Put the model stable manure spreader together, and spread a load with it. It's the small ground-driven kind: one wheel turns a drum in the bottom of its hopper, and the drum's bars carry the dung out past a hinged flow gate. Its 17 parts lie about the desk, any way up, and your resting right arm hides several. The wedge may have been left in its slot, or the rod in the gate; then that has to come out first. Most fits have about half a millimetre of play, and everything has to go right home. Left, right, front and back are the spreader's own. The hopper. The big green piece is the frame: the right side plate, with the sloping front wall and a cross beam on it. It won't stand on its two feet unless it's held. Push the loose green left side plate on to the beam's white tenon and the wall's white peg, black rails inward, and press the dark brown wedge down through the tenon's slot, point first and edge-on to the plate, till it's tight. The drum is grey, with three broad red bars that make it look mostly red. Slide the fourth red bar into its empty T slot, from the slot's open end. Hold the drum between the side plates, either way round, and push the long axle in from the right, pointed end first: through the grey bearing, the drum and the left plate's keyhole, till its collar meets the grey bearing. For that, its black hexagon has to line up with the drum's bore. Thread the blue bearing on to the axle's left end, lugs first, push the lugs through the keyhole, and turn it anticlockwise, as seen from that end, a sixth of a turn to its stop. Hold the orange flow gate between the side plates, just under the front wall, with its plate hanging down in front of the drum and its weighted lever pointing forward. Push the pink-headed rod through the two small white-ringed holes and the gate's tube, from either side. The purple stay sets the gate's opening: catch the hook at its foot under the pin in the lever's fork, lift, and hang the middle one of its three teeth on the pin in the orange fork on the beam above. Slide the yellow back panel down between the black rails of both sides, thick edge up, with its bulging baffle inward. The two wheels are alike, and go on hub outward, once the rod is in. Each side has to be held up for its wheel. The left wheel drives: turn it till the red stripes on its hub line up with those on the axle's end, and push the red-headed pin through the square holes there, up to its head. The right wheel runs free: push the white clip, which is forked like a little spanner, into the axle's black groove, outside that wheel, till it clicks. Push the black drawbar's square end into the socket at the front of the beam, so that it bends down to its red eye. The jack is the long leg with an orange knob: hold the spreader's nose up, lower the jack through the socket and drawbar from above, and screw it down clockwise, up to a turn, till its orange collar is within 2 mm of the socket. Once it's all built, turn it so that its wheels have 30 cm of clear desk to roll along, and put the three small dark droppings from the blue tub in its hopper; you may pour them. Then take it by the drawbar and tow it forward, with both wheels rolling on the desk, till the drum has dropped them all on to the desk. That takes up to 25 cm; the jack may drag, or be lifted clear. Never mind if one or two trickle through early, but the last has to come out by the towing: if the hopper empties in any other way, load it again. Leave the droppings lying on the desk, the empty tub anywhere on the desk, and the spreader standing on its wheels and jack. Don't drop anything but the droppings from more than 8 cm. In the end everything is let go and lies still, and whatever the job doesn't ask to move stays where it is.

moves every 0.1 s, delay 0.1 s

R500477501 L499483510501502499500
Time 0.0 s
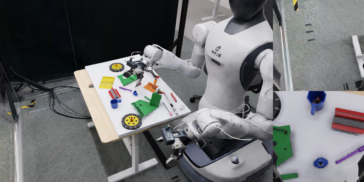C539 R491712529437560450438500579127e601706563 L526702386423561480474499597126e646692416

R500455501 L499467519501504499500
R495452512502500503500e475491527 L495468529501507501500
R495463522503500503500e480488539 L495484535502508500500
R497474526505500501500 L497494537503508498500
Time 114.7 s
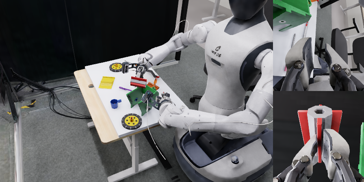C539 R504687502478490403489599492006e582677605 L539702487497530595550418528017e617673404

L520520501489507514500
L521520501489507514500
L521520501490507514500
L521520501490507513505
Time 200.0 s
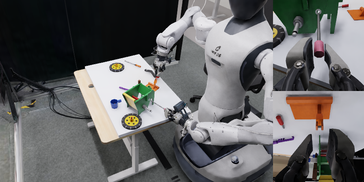C539 R539720559484597482574500433021e606637624 L546725482430500572572500570015e646684401

hold
hold
R500500500500500500505
hold
hold
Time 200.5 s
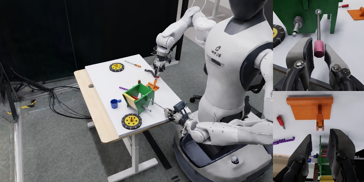C539 R539720560484597482574500432024e606637624 L546725482430500572572500570015e646684401

hold
hold
R499508498
R498515497
R500516496
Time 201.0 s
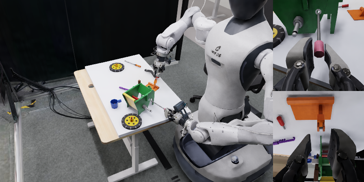C539 R538721559483597482574500432025e605638624 L546725482430500572572500570015e646684401

R501513498
R501508498
R500507499
R499507499
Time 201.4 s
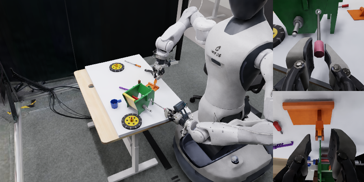C539 R538726558483597482574500432025e602638624 L546725482430500572572500570015e646684401

R499508499
R500508498
R500508498
R500507499
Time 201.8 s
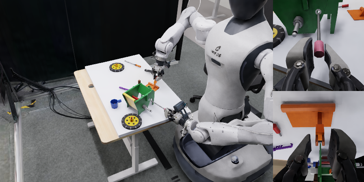C539 R538728558483597482574500432025e600638624 L546725482430500572572500570015e646684401

R500504500500500500475e500505500
R501502500500500500475e502505500
R500500500500500500487
R500500500500500500488
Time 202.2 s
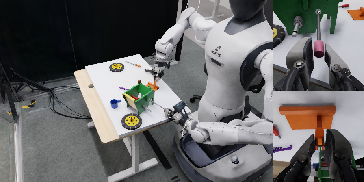C539 R538730557483597482574500432014e599639624 L546725482430500572572500570015e646684401

R500500500500500500488
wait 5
R498484502501499501490
R496468505502499502490
R484472514506497508490
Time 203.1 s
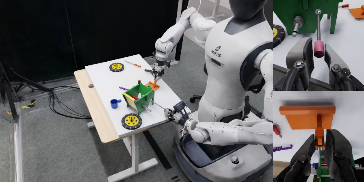C539 R538726559484597483574500433014e601639624 L546725482430500572572500570015e646684401

R476485523510494512490
R485495516507496507490
R491498514509496505490
R488499520514493508490
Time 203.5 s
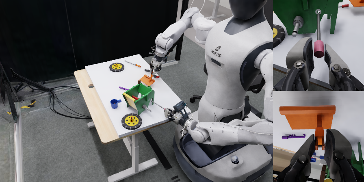C539 R531720567472596495577519440014e603638624 L546725482430500572572500570015e646684401

R489499518515491508490
R492500515515491507490
R493500512514491507490
R496501510514490507490
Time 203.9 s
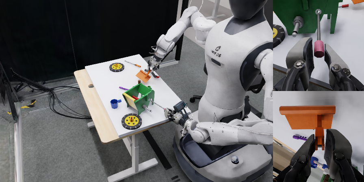C539 R526720574461592510580539454014e602637624 L546725482430500572572500570015e646684401

R498502508514489507490e491490499
R499502506514489506490e490490499
R499501504513489506490
R499500504513489507490
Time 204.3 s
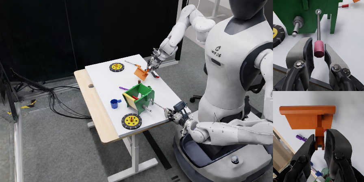C539 R524719578449583522580556477014e598634624 L546725482430500572572500570015e646684401

R501502503513488507490
R502503501513488506490
R503503501512488506490
R502502500512488507490
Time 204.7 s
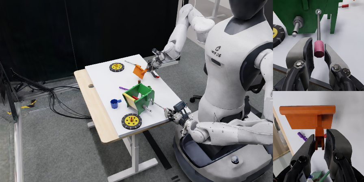C539 R522718579435571527574567502014e595633623 L546725482430500572572500570015e646684401

R503503499512488507490
R503504498512488507490
R504504499512488507490
R504504499512488507490
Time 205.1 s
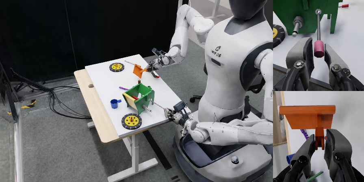C539 R522717578422557525562573528014e592633623 L546725482430500572572500570015e646684401

R504504498511488507490
R503504497511487507490
R503504497512487507490
R504504498512488507490
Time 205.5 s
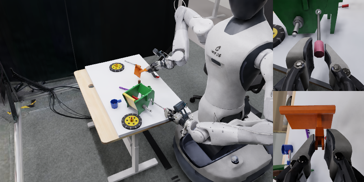C539 R522717577411542518545574550014e588634622 L546725482430500572572500570015e646684401

R504505496511488507490
R504505496511487508490
R504505495511487508490
R505506495512487507490
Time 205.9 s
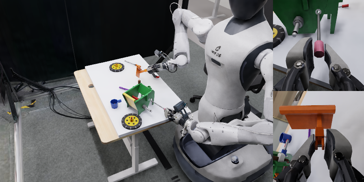C539 R522717575404528506525569568014e584637620 L546725482430500572572500570015e646684401

R505505493512487507490
R505505493511487508490
R505505492511487508490
R506506492511487508490
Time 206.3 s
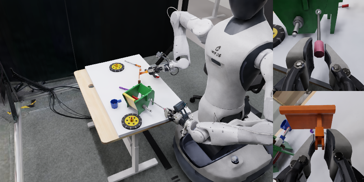C539 R524719571402515489499556583014e580641619 L546725482430500572572500570015e646684401

R506506491511486508490
R506507491511486507490
R506507490511487507490
R507507488511486507490
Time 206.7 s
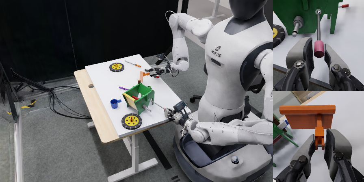C539 R526720567404508473479543588014e578643618 L546725482430500572572500570015e646684401

R508507487511486507490
R508509487511486507490
R510510484511485507490
R510511483511486506490
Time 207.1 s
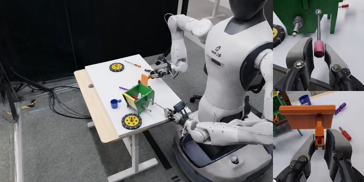C539 R529722561411503454456525586014e576645617 L546725482430500572572500570015e646684401

R511512481511486506490
R512512479511485506490
R510512479509487504490
R507509482506491503490
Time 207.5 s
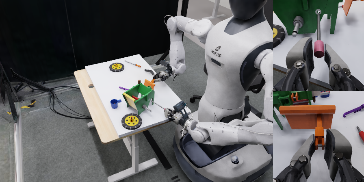C539 R534728552424506436436506576014e574648615 L546725482430500572572500570015e646684401

R505507484505493503490
R504505488504495502490
R501503490
R500503490
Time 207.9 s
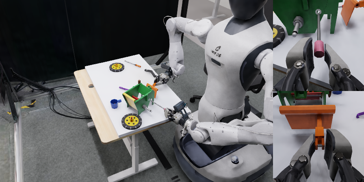C539 R535730547428507431431500572014e573649614 L546725482430500572572500570015e646684401

R500503490
R500502491
R500502492e502504500
R500501492e503504500
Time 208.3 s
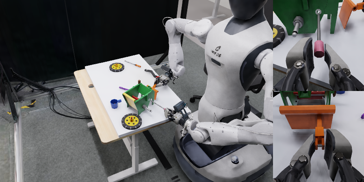C539 R535731544428507431430500572014e572651613 L546725482430500572572500570015e646684401

R501502493
R501502495
R501501497
hold
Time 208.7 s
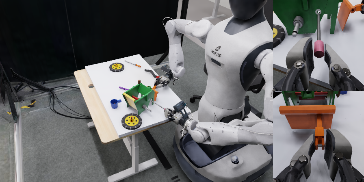C539 R535731542428507431430500572014e573652613 L546725482430500572572500570015e646684401

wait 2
R495500494
R491500490
R488499488
R488499488
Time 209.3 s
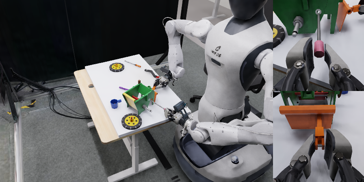C539 R534732540428508431430500572014e572653613 L546725482430500572572500570015e646684401

R488499488
R487499489
R486499488
R486499487
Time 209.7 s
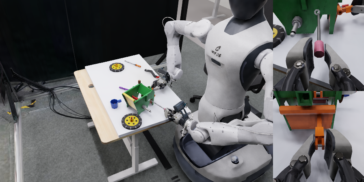C539 R528732535428508431430500572014e570654611 L546725482430500572572500570015e646684401

R486498486
R486498487
R490498491
R492498493
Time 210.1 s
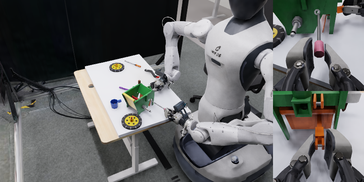C539 R524732530428508431430500572014e569655610 L546725482430500572572500570015e646684401

R492499493
R492498493
R494498494
R494498495
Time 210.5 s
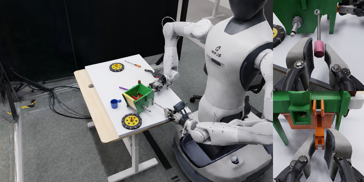C539 R522732528429508430430500572014e568656609 L546725482430500572572500570015e646684401

R494497495
R494496495
R496497496
R497498497
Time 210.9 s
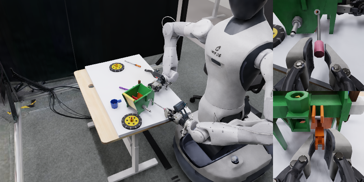C539 R520731527428508431430500572014e567656609 L546725482430500572572500570015e646684401

R499499498
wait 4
R498499499499500501490 L498500499
R498499498499501502490 L495500499501501499490
R499499498 L495500499
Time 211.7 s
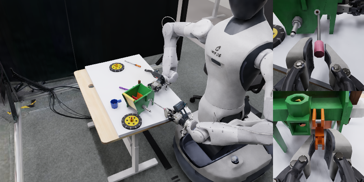C539 R519731526428506431431500572014e567656608 L545725482431500572572500569015e646684401

L496499498
hold
hold
hold
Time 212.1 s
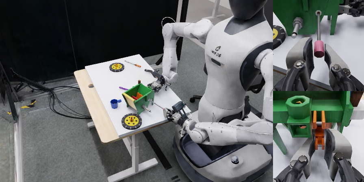C539 R519731525428506431431499572014e567657608 L544725482431500572572499569015e645684401

hold
L498501502
L495500505
L496500504
L496500503
L496501503
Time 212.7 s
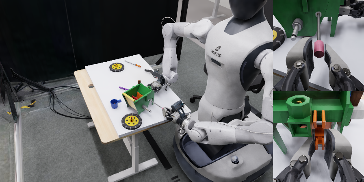C539 R519731525428506431431499572014e567657608 L543725483431500572572499569015e644684402

L496500504
L496500504
L495500504
L496500503
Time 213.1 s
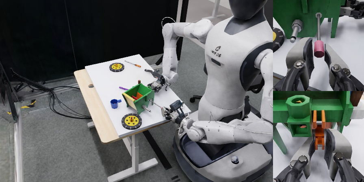C539 R519731525428506431431499572014e567657608 L541725485431500573573499569015e643685403

L498500502
hold
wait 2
L497500503
L494500505
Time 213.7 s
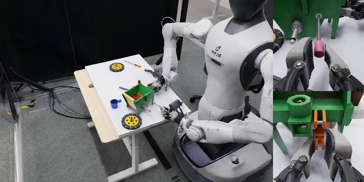C539 R519731525428506431431499572014e567657608 L541725486431500573573499569015e642685404

L494500506
L497500503
L497500503
L496500504
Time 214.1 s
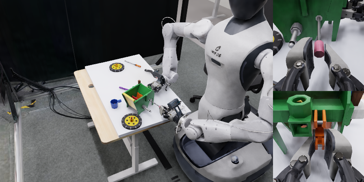C539 R519731525428506431431499572014e567657608 L539725487431500572572499569015e640686406

L495500505
L496500505
L498500503
hold
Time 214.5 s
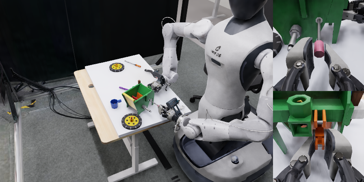C539 R519731525428506431431499572014e567657608 L537725489431500572572499569015e639686407

R500500500500501500514
R500500500500501500509
R500501500500500500506
R500503501
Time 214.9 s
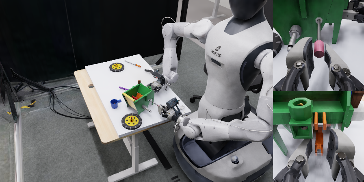C539 R519730525427505431431499573022e567657608 L537725489431500572572499569015e639686407

R500503501
R500502501
R500502501
R500503501
R500503501
R500502501
R500502501
R500502501
R500502501
R500502501
R500502501
R500502501
R500502501
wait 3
R511500511
R522499521
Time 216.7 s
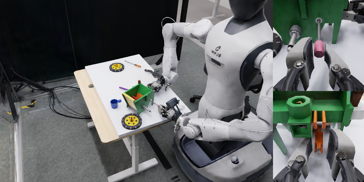C539 R520730526428505431431499573022e567657608 L537725489431500572572499569015e639686407

R521501521
R515492513506497499500
R513481509512493500500
R504472504514492501500
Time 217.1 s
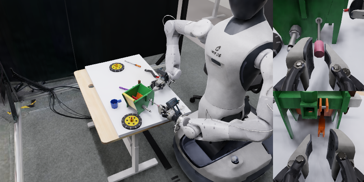C539 R528729532431510429428495569022e572651613 L537725489431500572572499569015e639686407

R497469498514491502500
R493468494514491503500
R494470494515491504500
R495473492515491505500
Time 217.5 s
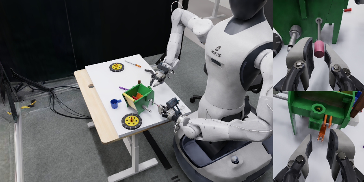C539 R529719531441527424419480555022e584636620 L537725489431500572572499569015e639686407

R495476492514491506500
R496481491514490506500
R497484492514490507500e506486500
R497486492514491508500e503489500
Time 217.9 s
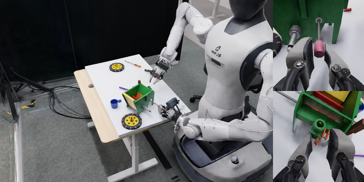C539 R528712528450541424414464537022e591629622 L537725489431500572572499569015e639686407

R499491492515491508500
R499493492515490508495
R498493492514490508495
R497494494514491508500
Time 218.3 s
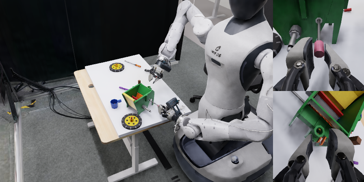C539 R527710526456553428415449515019e591627622 L537725489431500572572499569015e639686407

R497495494515491507500
R497495493515490506500
R496494493514490506500
R495495494515490505500
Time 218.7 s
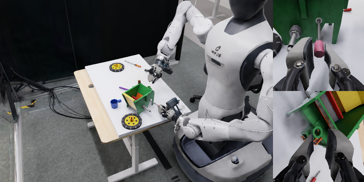C539 R527709525460565436419442491018e590628622 L537725489431500572572499569015e639686407

R495496494515489504500
R494495493514489505500
R493495494515490505500
R494495492515490505500
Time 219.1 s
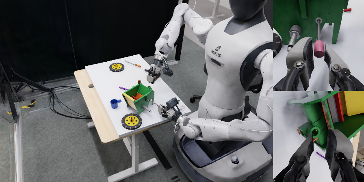C539 R526709523466578447425444465018e584632620 L537725489431500572572499569015e639686407

R493494490515490505500
R495496493508495503500
R495495492504498503500
R497498495506498503500
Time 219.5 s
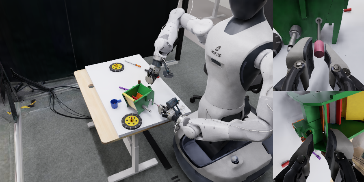C539 R524708521467585458432448448018e576639617 L537725489431500572572499569015e639686407

R498497491506497503500
R498497492506497503500
R497497492505496503500
R497497495503498502500
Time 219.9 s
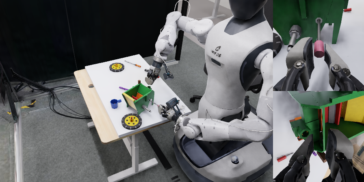C539 R523708519466587465436451441018e571643614 L537725489431500572572499569015e639686407

R498498497
R499498499
hold
hold
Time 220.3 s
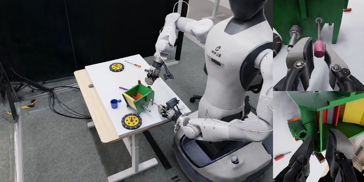C539 R523708518465587466437451440018e569644613 L537725489431500572572499569015e639686407

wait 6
R497507497
R494513494
R496517493
R498514494
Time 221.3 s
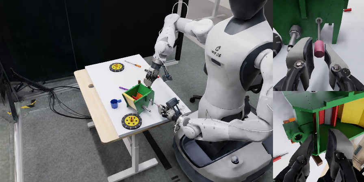C539 R520710516464587466437451440018e567646611 L537725489431500572572499569015e639686407

R500509497
R500508497
R500508497
R500509497
